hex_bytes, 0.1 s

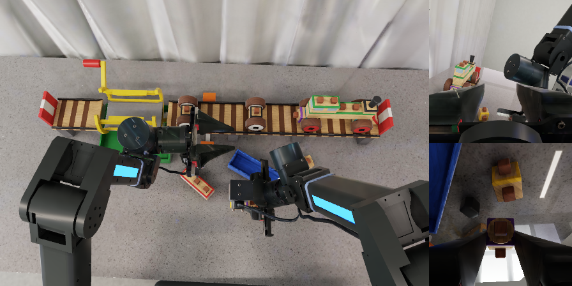R 68 773 119, -54 84 -2, -2 -4 -100, 31. L 24 615 226, 100 -5 0, -1 -26 -96, 46. Camera 845, -1 94 33, 100 1 0

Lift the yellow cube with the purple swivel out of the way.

8637E17788158C786FFFF80080080080080080070D
